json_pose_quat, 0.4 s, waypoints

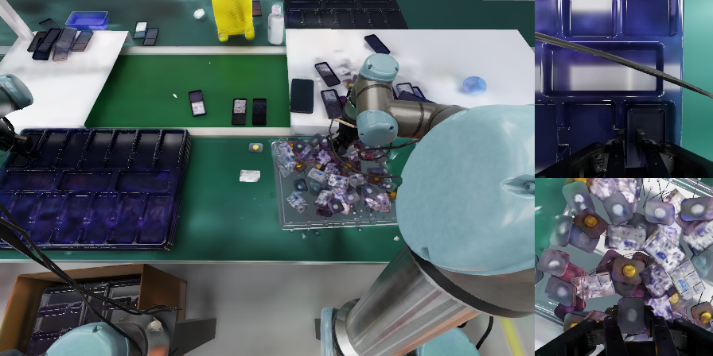R 542 -238 54, 1 3 -100, -44 90 2, 37. L 528 762 41, 0 0 -100, 1 100 0, 17. Camera 75 2 741, 46 -1 -89, 0 -100 1
{"right": {"position": [0.542, -0.238, 0.054], "rotation": [0.007, -0.226, 0.974, 0.012], "gripper": 0.037}, "left": {"position": [0.528, 0.762, 0.041], "rotation": [0.000, -0.003, -1.000, 0.001], "gripper": 0.017}}

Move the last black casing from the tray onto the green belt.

{"right": {"position": [0.543, -0.238, 0.068], "gripper": 0.000}, "left": {"position": [0.527, 0.762, 0.041], "rotation": [0.000, -0.003, -1.000, 0.000]}}
